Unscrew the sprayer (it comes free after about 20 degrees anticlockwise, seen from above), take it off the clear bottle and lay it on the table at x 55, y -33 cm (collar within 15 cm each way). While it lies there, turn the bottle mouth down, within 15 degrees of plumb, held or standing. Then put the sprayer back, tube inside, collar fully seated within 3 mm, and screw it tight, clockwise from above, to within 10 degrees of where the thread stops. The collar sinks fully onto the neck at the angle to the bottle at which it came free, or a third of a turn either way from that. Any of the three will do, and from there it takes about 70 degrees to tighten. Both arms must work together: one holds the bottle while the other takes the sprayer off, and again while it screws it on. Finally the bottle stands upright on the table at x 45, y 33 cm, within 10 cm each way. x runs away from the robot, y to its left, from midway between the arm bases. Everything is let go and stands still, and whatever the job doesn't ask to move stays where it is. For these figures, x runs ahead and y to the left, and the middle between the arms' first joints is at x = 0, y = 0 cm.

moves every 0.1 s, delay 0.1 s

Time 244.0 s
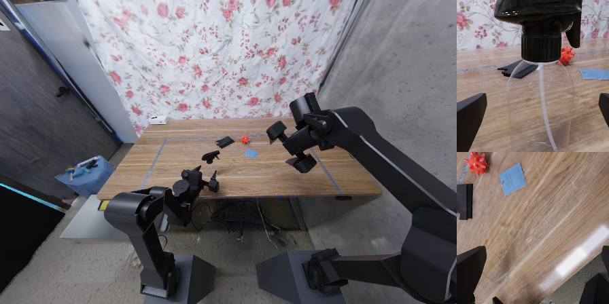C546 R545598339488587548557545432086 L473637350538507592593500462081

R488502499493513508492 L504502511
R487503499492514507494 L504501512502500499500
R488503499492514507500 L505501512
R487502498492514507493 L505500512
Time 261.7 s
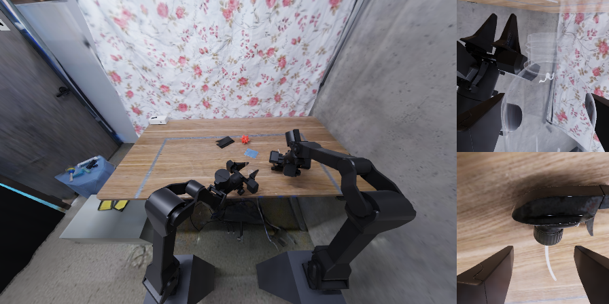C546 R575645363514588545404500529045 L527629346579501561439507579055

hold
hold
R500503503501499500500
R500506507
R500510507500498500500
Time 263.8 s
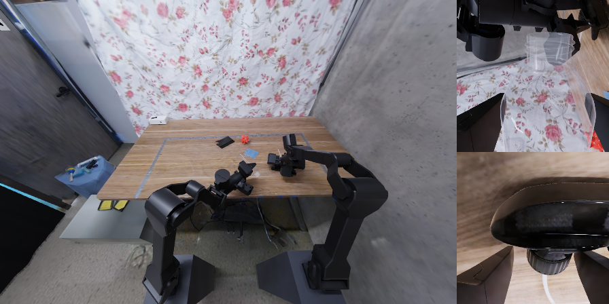C546 R576657371512588546403500524045 L528629346579500562488598515055

R500504503 L500500500482500486490
R500504503 L500500500482501485490
R500503501 L500500500489501491490
L500500500477501482490
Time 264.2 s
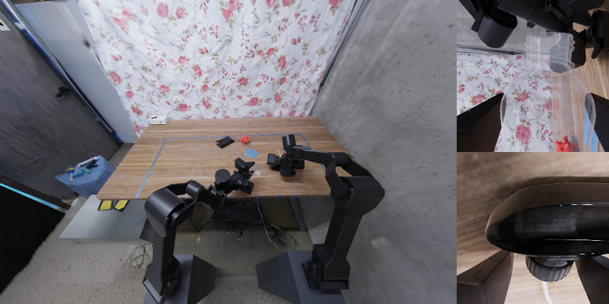C546 R576658372512588546403500524045 L528629346578500562507599491055

L500501500463501471490
R501500500500501500460 L500500500453501463490
R500500500500501500460 L500500500454502464490
R500500500500500500469 L500499500454502463490
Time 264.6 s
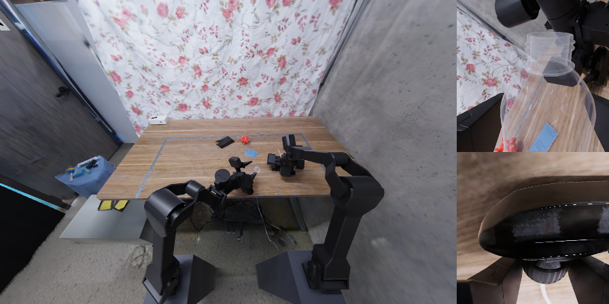C546 R576658372512588546403500525029 L528629345578500562543573447055

R500500500500500500474 L500499501454501463490
R500498500499500500474 L500500500472501478490
R500496500500500500474 L500501500490500493490
R500495500
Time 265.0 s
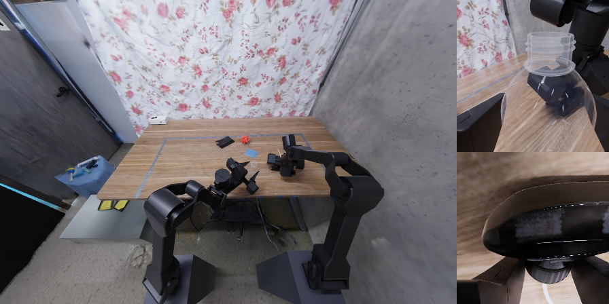C546 R577658372512588546403500525027 L528629345578500562561519423055

R500496500
R500495500
R500495500
R500498500
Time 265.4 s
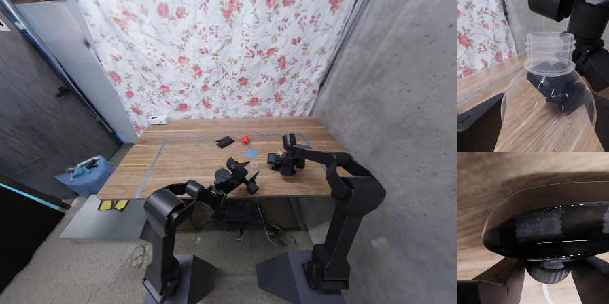C546 R577657372512588546403500525027 L528629345578501562561520423055

hold
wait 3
R496489498503506505490
R493478495506512510490
R489474492508515513490
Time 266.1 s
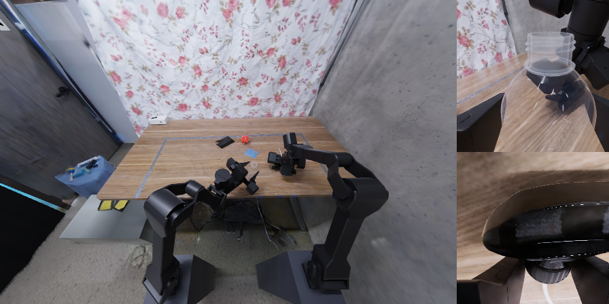C546 R576654372511587548404496529027 L528629345578500562561520423055

R487476490507513513490
R486477490507513513490
R486477490507512514490
R486478489506512514490
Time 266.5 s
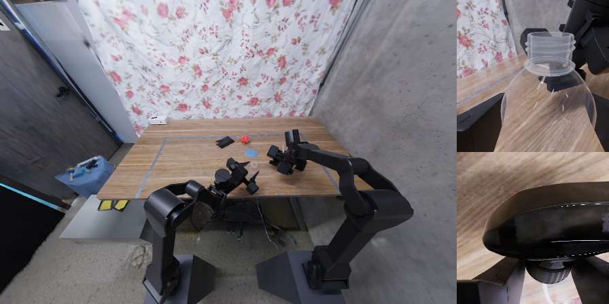C546 R571644368506583555414476546027 L528629345578500562561520423055

R485478489506512514490
R485478489505512514490
R485479488505511515490
R484477489506510516490
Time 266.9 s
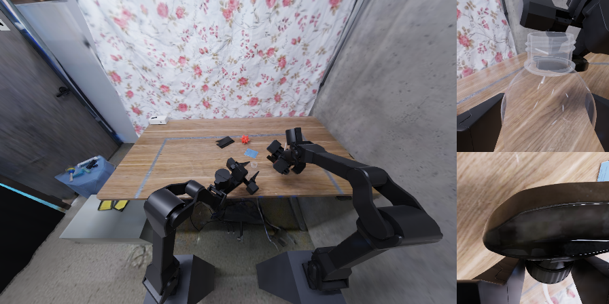C546 R565634364501579561430457557027 L528629345578500562561520423055

R485479488505510516490
R484478488504510516490
R484478488504510516490
R484478488503510516490
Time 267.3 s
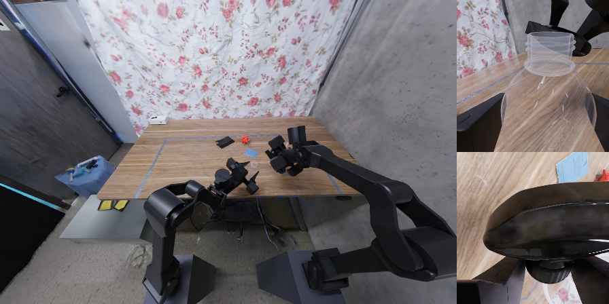C546 R559625360494574567449440562027 L528629345578500562561520423055

R484479489503509516490
R484479488503508517490
R484479488503508517490
R484479488502508518490
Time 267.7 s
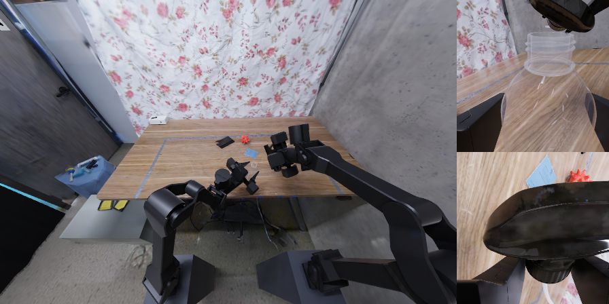C546 R553617355487569571472428564027 L528629345578500562561520423055

R484479488501507518490
R483479488501506518490
R483479488501506517490
R483478488500506518490
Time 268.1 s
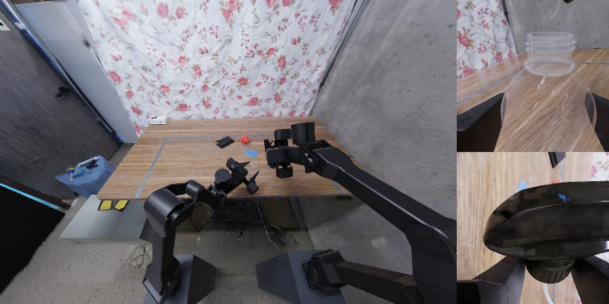C546 R546608350479563575497423564027 L528629345578500562561520423055

R484478488500506518490
R483479487499505518490
R484480487499505518490
R483479487499504519490
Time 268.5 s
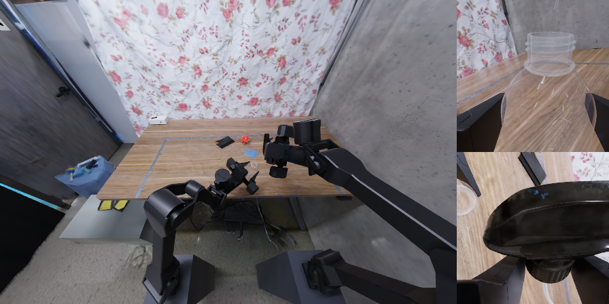C546 R539600345470557577521426564027 L528629345578500562561520423055

R483480488498504519490
R482480488497503519490
R483479487497503519490
R482480486496502518490
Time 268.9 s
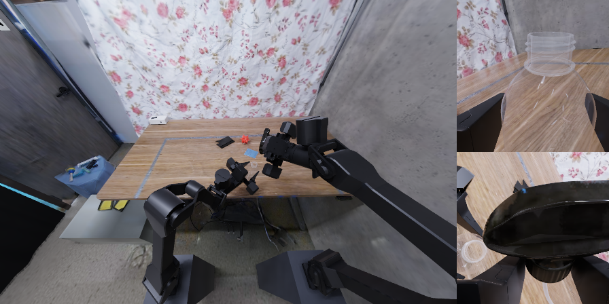C546 R532592341461550577543436564027 L528629345578500562561520423055

R482480486496502518490
R486486490495503519490
R490491493495504519490
R493495496495505518490
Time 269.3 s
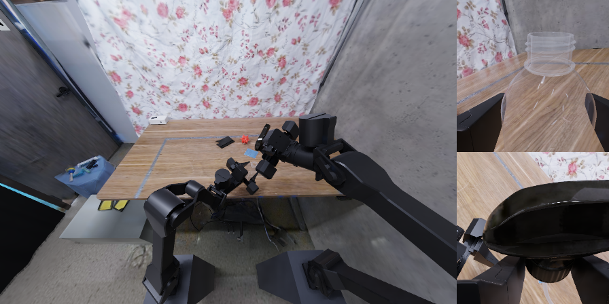C546 R526585336452544576560453565027 L528629345578500562561520423055

R495496496494505518490
R495497496494504518490
R495498496494504517490
R497499498496503512490
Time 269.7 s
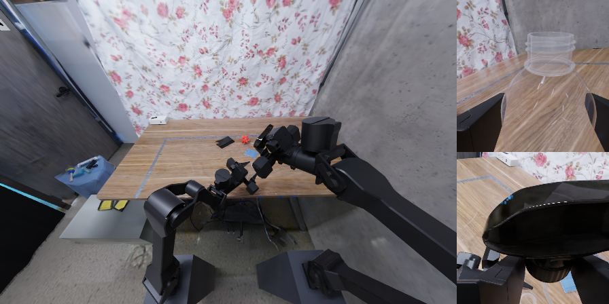C546 R523584334448537577574475563027 L528629345578500562561520423055

R498500499496503512490
R497502498496503513490
R498503498496502511490
R499502499498501505490
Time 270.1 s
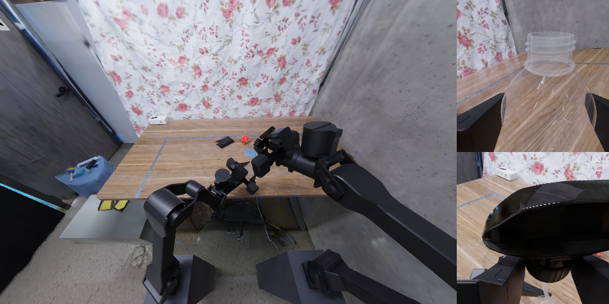C546 R522584334445532577580492560027 L528629345578500562561520423055

R499503500
R499505501
R500505501
R500504501
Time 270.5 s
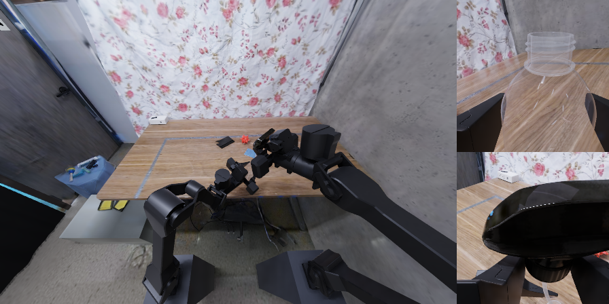C546 R522585334445532577580494560027 L528629345578500562561520423055

R499505501
R499505501
R500506502
R500504501
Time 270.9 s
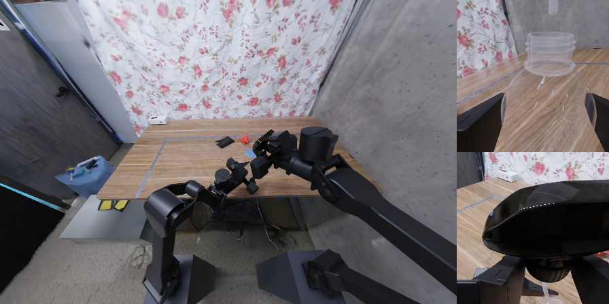C546 R522587334445532577580494560027 L528629345578500562561520423055

hold
hold
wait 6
R502505503
R503509505500501501490
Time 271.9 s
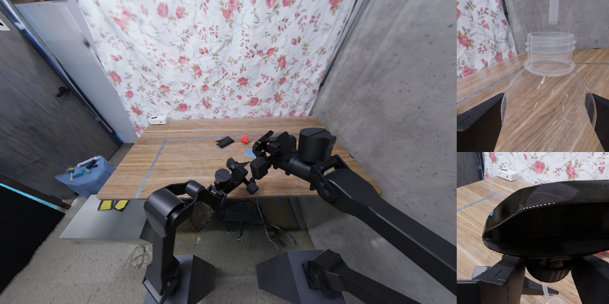C546 R522588334445532577580494560027 L528629345578500562561520423055

R503511506
R503512505
R502513505
R502513505
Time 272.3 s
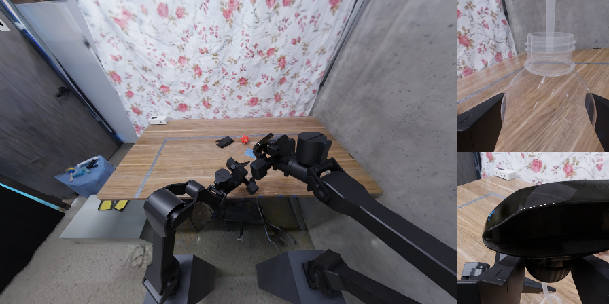C546 R523592336445531578581495559027 L528629345578500562561520423055

R502513504
R502512504
R502512504
R501513504
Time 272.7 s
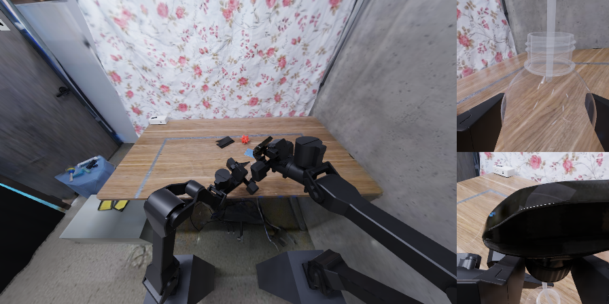C546 R524597338445531578581495559027 L528629345578500562561520423055

R501513504
R501513503
R501512503
R501512503
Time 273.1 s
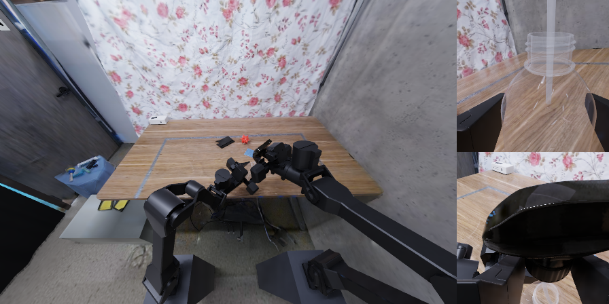C546 R524602339445531578581495559027 L528629345578500562561520423055

R501508502
R501507502
R500507502
R500509501
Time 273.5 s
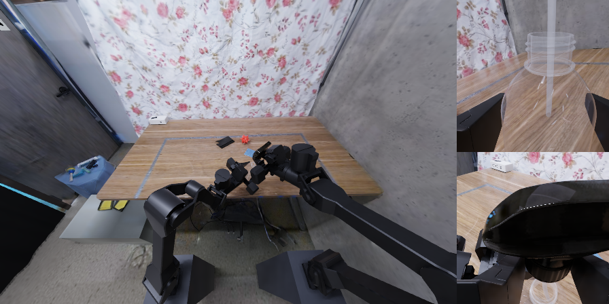C546 R525606340445531578581496559027 L528629345578500562561520423055

R500508501
R500507501
R499507502
R499506502
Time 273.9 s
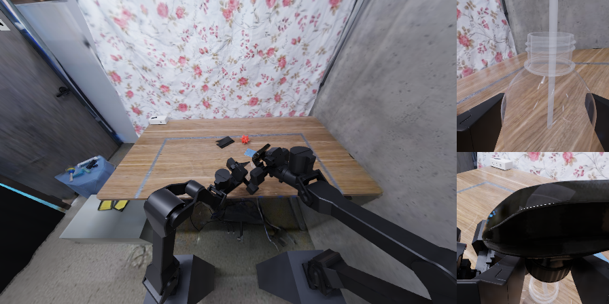C546 R525609341445531578581496559027 L528629345578500562561520423055

R500505501
R501505501
R500505501
R500505501
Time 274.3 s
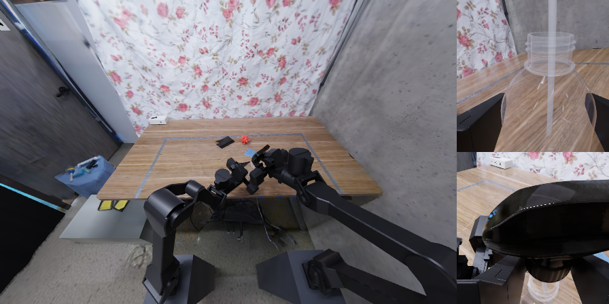C546 R525611341445531578581496559027 L528629345578500562561520423055

R500505501
R500504501
R500504500
R499504500
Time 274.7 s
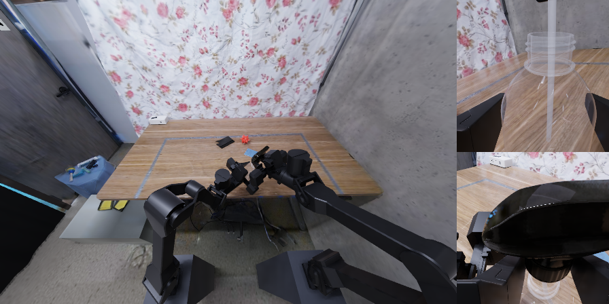C546 R525612341445531578581496559027 L528629345578500562561520423055

R499505501
R500504501
R500505500
R500503501
